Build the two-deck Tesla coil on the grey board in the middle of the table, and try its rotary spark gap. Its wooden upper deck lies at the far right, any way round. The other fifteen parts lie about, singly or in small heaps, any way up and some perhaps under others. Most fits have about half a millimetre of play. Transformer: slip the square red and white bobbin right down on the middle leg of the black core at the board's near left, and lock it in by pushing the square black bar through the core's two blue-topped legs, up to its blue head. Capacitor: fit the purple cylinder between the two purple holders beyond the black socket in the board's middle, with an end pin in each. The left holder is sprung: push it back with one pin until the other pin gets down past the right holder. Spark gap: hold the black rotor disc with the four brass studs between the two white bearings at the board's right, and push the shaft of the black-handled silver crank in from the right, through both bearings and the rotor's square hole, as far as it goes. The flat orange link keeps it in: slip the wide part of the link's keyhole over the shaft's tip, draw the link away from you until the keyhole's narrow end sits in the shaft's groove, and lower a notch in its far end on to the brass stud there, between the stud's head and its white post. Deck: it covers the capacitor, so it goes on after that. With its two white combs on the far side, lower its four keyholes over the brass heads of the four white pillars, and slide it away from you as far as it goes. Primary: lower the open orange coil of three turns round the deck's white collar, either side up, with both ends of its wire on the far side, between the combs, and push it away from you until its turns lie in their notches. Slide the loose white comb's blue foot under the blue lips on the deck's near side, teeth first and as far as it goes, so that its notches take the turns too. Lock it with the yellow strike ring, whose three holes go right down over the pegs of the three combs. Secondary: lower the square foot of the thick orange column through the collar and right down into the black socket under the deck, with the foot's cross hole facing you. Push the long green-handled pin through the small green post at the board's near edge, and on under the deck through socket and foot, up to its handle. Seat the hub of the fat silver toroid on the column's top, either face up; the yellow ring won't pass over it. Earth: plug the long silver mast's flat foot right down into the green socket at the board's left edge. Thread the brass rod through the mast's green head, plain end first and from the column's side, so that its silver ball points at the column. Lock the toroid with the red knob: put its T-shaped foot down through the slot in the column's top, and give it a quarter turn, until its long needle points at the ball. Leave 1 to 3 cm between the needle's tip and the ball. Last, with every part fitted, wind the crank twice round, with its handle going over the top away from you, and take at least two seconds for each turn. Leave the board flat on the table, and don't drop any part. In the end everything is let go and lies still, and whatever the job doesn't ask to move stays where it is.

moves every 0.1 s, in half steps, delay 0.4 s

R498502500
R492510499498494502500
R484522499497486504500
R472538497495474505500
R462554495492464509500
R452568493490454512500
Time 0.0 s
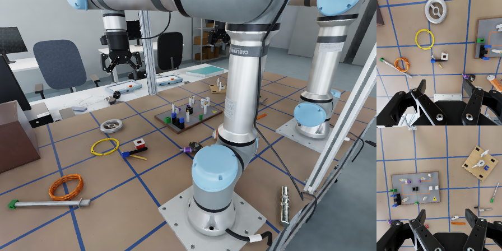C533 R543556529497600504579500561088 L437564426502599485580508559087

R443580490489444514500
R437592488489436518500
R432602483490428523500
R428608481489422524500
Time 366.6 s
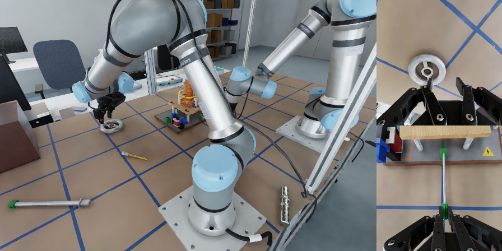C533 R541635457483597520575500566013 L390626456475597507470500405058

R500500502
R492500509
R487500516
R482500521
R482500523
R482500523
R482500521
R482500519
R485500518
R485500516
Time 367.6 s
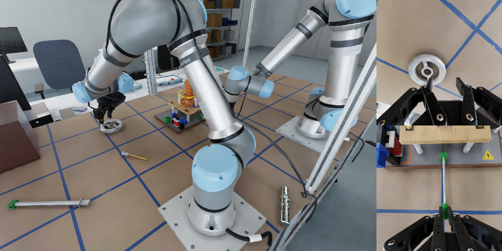C533 R539635460483597520576500566013 L390626456475597507470500405058

R487500514
R490500512
R490500510
R492500511
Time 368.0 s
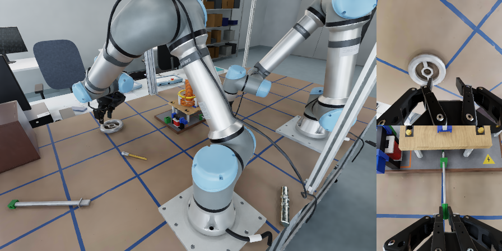C533 R537635462483597520576500566013 L390626456475597507470500405058

R492500509
R492500509
R492500509
R493502507
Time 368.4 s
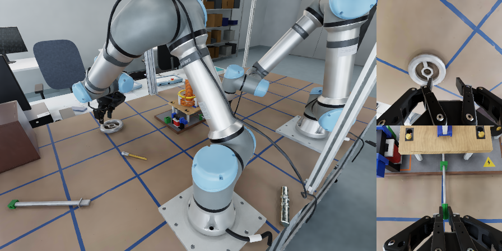C533 R536635463483597520576500566013 L390626456475597507470500405058

R495502507
R495502507
R495500507
R495500507
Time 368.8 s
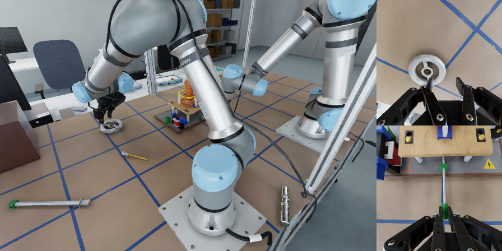C533 R535635465483597520576500566013 L390626456475597507470500405058

R495500505
R495500505
R495500505
R495500505
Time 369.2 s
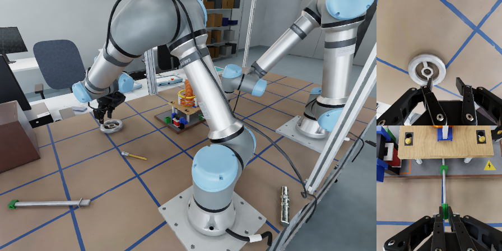C533 R534635465483597520575500566013 L390626456475597507470500405058

R495500505
R495500503
hold
hold
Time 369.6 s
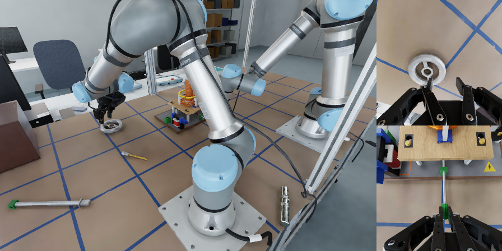C533 R534635466483597520576500566013 L390626456475597507470500405058

hold
hold
hold
R500500502
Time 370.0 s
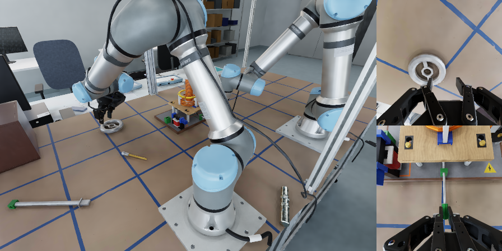C533 R533635467483597520576500566013 L390626456475597507470500405058

hold
R492500509
R487500516
R484500519
R482500521
R487500518
R487500516
R487500516
R487500516
R487500516
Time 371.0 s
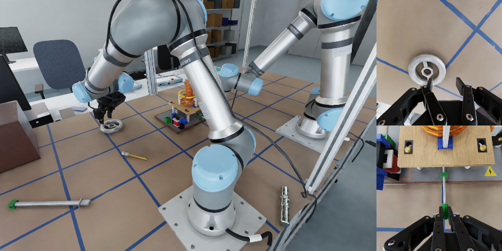C533 R531635469483597520576500566013 L390626456475597507470500405058

R487500514
R490500512
R490500512
R492500509
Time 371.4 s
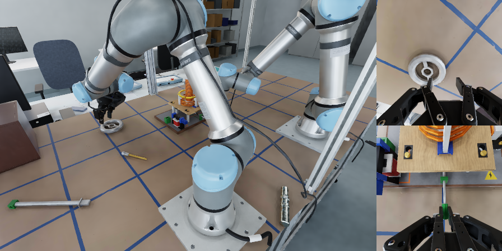C533 R529635471483597520576500566013 L390626456475597507470500405058

R492500509
R495500507
R495500507
R495500507
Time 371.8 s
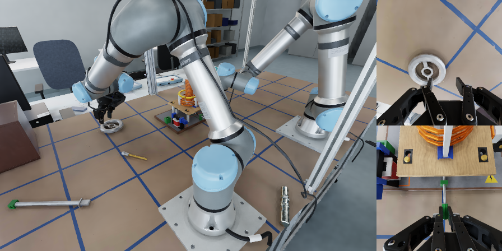C533 R528635472483597520576500566013 L390626456475597507470500405058

R495500507
R495500507
R495500505
R495500505
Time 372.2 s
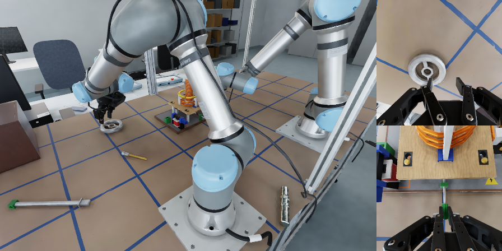C533 R527635473483597519576500566013 L390626456475597507470500405058

R495500505
R495500505
R497500506
R497500506
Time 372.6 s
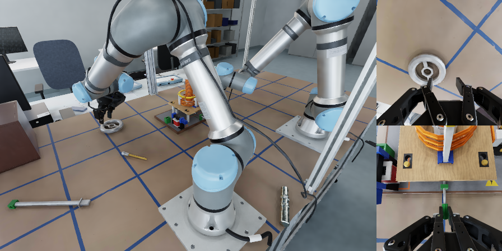C533 R527635474483597519576500566013 L390626456475597507470500405058

R497500506
R495500505
R495500505
R495500505
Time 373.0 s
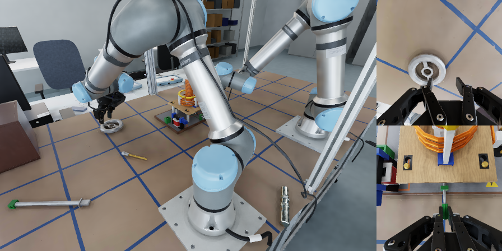C533 R526635475483597519576500566013 L390626456475597507470500405058

R497500504
hold
hold
hold
